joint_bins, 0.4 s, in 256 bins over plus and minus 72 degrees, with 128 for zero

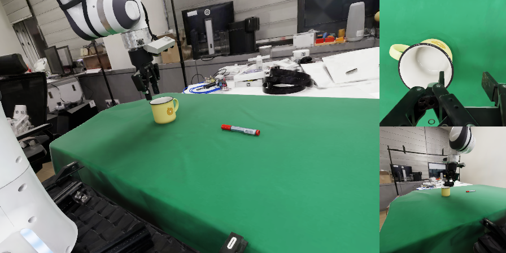R joints 18 13 5 -132 0 151 -83, 509 214 133, 10 3 -99, -95 -28 -11, 53. Camera -5 -394 306, 69 62 -38, 61 -78 -17

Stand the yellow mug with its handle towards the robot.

129 128 128 128 127 128 129 155
